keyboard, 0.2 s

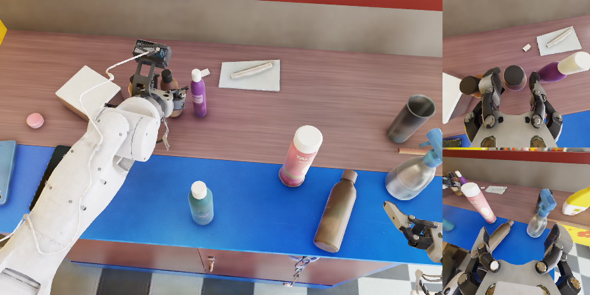R 339 603 211, -19 26 95, 98 1 19, 120. L -115 691 494, 21 57 80, 97 0 -25, 56. Camera 781, 0 90 45, 100 0 0

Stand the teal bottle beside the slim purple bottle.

-
